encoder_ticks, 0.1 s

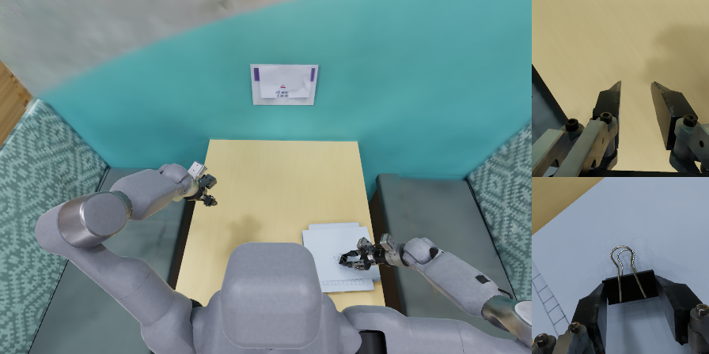R joints -45 -15 -21 115 59 -4 -41, 304 -278 61, 17 62 -76, 90 -42 -14, 41. L joints -96 -66 148 -111 -125 22 19, 470 240 197, 28 -21 -94, -57 -82 1, 25. Camera -83 -5 1198, 56 4 -83, 4 -100 -2
1533,1877,1809,3357,2722,2007,1587,41,955,1294,3730,786,626,2296,2260,25

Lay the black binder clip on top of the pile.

1532,1927,1848,3319,2690,1987,1543,30,955,1294,3730,786,626,2296,2260,26
